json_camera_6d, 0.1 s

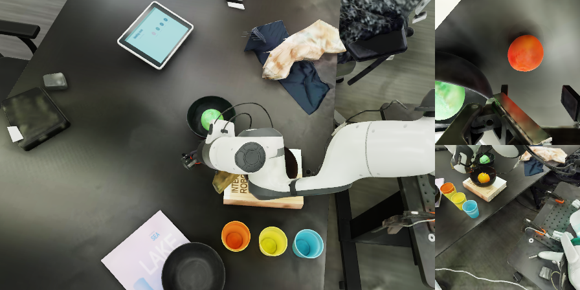R -78 16 998, -46 -4 89, -71 61 -34, 63. Camera 976, 0 -44 -90
{"arm": {"position": [-0.078, 0.016, 0.998], "rotation": [0.532, 0.789, 0.307, -0.714, 0.613, -0.339], "gripper": 0.063}}

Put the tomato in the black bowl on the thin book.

{"arm": {"position": [-0.074, 0.027, 1.021], "rotation": [0.569, 0.785, 0.243, -0.715, 0.619, -0.324], "gripper": 0.063}}
